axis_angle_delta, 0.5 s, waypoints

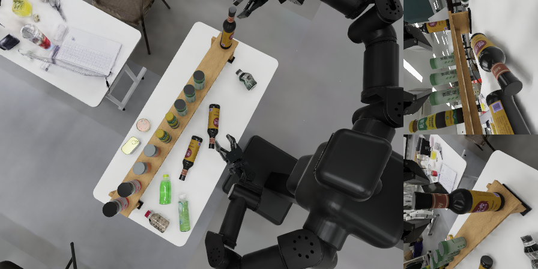R 590 -452 373, 51 48 -71, -69 72 0, 55. L 368 25 163, 87 -46 -16, 48 85 20, 60. Camera 397 176 1124, 7 -12 -99, -86 -51 0

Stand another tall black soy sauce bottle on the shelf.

right position: -2.4 2.4 3.5; rotation: -0.62 -0.06 0.78 11.0; gripper: 8.5
left position: -0.3 5.0 -3.6; rotation: 0.53 0.61 -0.59 16.7; gripper: 5.9
